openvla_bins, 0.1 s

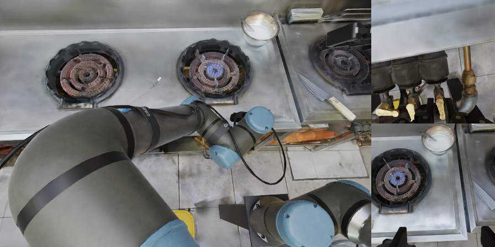R 353 -173 440, -2 -13 99, 100 -1 2, 88. L 191 109 811, -2 38 93, 99 12 -3, 16. Camera 766, 2 -37 -93

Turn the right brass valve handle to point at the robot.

128 128 128 128 128 128 255 128 128 127 128 126 125 46
